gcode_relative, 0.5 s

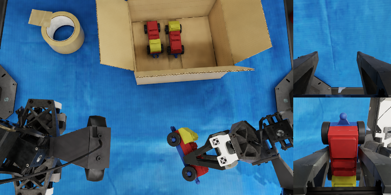R -150 -93 210, -32 78 -54, -11 53 84, 31. L -134 176 210, 0 1 -100, -100 1 0, 42. Camera -135 11 681, 21 -2 -98, 1 -100 2

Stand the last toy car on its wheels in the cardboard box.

T1 G91 G1 X53.6 Y-49.8 Z46.7 A-35.7 B-12.3 C-1.6 S20.4
T2 G91 G1 X0.1 Y0.6 Z-0.9 A0.0 B0.0 C0.0 S42.5
